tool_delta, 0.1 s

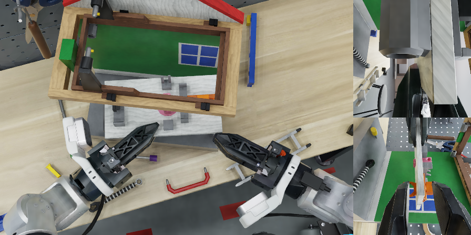R 64 664 147, -88 3 48, -3 -100 0, 24. L -35 666 163, 76 -2 65, -3 -100 0, 7. Camera 791, 0 96 26, 100 0 0

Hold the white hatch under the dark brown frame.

R509500501499503501499 L500500500500500500493
